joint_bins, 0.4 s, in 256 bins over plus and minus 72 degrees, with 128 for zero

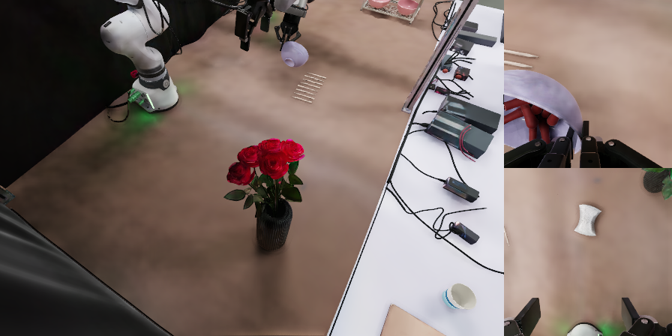R joints -10 0 3 -87 1 80 -5, 514 -575 482, -12 3 -99, -2 -100 -3, 87. L joints -11 33 -45 -126 1 178 29, 357 -46 119, 2 -57 -82, -97 -21 12, 9. Camera 847 -1140 869, -29 48 -83, 86 51 0

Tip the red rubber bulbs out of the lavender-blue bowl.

128 128 128 128 128 128 128 254 125 130 130 129 128 130 128 0
